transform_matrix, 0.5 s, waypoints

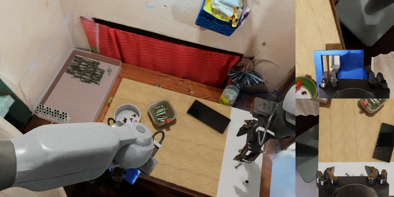R 288 -301 183, 9 15 -99, 84 -54 -1, 79. L 340 43 97, 9 8 -99, -67 75 0, 59. Camera 123 27 896, 49 -14 -86, -27 -96 0
right matrix: 0.534 0.841 0.088 0.288 0.828 -0.541 0.146 -0.301 0.170 -0.005 -0.985 0.183; gripper: 0.079
left matrix: -0.739 -0.667 0.094 0.340 -0.662 0.745 0.079 0.043 -0.122 -0.004 -0.992 0.097; gripper: 0.059

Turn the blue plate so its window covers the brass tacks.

right matrix: 0.534 0.841 0.088 0.288 0.828 -0.541 0.146 -0.300 0.170 -0.005 -0.985 0.183; gripper: 0.080
left matrix: -0.970 -0.157 0.184 0.345 -0.162 0.987 -0.013 0.073 -0.179 -0.042 -0.983 0.112; gripper: 0.018
